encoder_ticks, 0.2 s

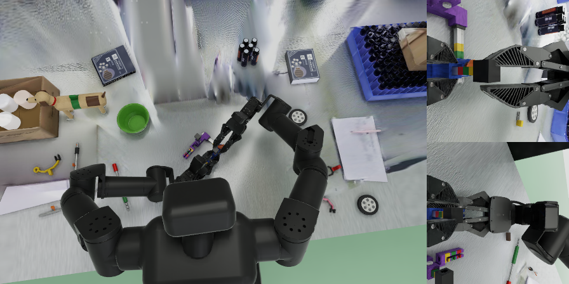R joints -62 -32 91 -54 -43 -37 90, 353 -63 121, -62 61 -49, 70 72 2, 23. L joints -49 41 -107 -113 56 1 41, 346 -55 46, 62 -60 -50, -70 -72 -1, 20. Camera 43 -41 1224, 30 -1 -96, -4 -100 -1
1345,1678,3084,1432,1556,1621,3067,23,1490,2516,826,760,2686,2056,2511,20

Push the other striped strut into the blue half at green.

1355,1692,3085,1459,1558,1608,3070,0,1490,2516,826,760,2686,2056,2511,0
